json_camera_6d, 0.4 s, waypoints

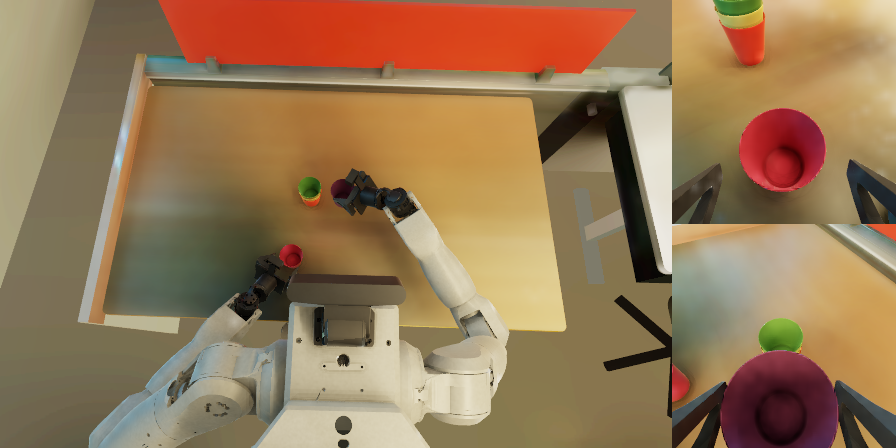R 22 -106 1270, -74 -23 63, 49 -83 28, 79. L -168 128 1332, 43 -52 73, 85 50 -14, 89. Camera 1423, 1 -30 -95
{"right": {"position": [0.022, -0.106, 1.270], "rotation": [-0.454, -0.513, -0.728, 0.491, -0.826, 0.275], "gripper": 0.079}, "left": {"position": [-0.168, 0.128, 1.332], "rotation": [0.295, -0.686, -0.665, 0.851, 0.505, -0.143], "gripper": 0.089}}

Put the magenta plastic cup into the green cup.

{"right": {"position": [-0.077, -0.150, 1.300], "rotation": [-0.455, -0.511, -0.729, 0.500, -0.824, 0.266], "gripper": 0.075}, "left": {"position": [-0.168, 0.128, 1.331], "rotation": [0.294, -0.686, -0.665, 0.852, 0.504, -0.142], "gripper": 0.090}}
